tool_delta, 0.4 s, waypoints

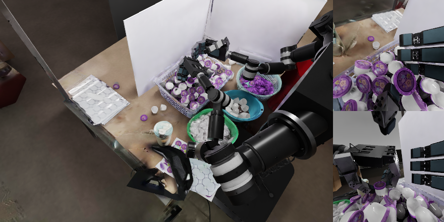R 199 868 907, -64 -8 -76, 55 -74 -39, 70, tips -113 -53 138, -126 -133 138, -102 -153 138, -78 -173 131. L 140 997 796, -32 90 -29, -78 -8 62, 26, tips -112 65 131, -110 114 128, -71 114 125, -50 134 118. Camera 1208, 0 86 51, 100 0 0

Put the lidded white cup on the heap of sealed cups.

R500500500500500500499t500500500i500500500m499499500r500499500 L500500500499500500519t500498501i498504509m486520508r487519507
